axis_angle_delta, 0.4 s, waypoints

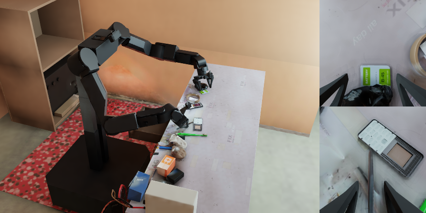R 530 -65 13, 35 48 -80, 80 -60 0, 41. L 555 337 31, 34 -29 -89, -67 -74 -2, 79. Camera 900 -1533 1167, -28 78 -56, 94 33 0

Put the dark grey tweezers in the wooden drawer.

right gripper: 4.2
left position: -0.6 -0.5 -1.7; rotation: 0.03 1.00 -0.07 1.5; gripper: 8.0
